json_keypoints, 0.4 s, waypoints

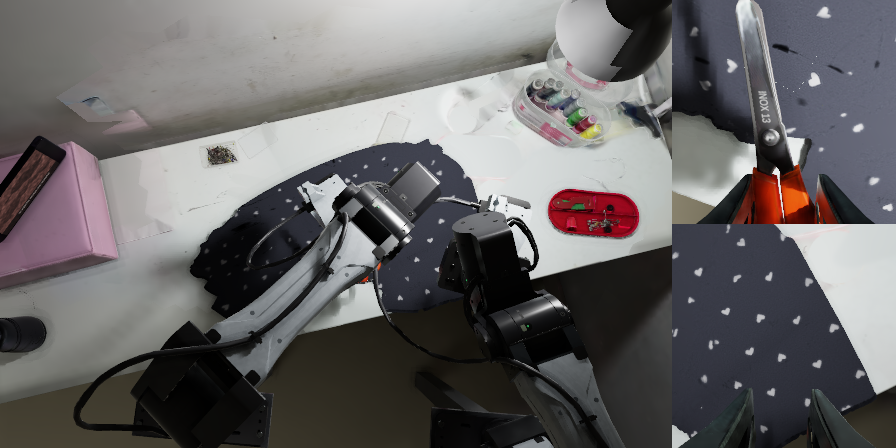R 275 -143 131, 45 -1 -89, -17 -98 -7, 28. L 269 26 83, 2 11 -99, 64 -77 -7, 31. Camera 175 37 910, 15 1 -99, 8 -100 0
{"right": {"points": [221.2, -141.9, 237.6, 279.4, -119.7, 132.3, 271.4, -167.2, 128.9]}, "left": {"points": [266.7, 13.1, 201.9, 285.5, 6.7, 80.8, 252.8, 46.2, 84.6]}}

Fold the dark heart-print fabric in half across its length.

{"right": {"points": [217.0, -88.2, 227.5, 276.5, -70.0, 122.1, 265.9, -117.2, 119.1]}, "left": {"points": [245.5, 77.2, 232.1, 267.6, 67.1, 112.4, 240.6, 103.7, 113.0]}}
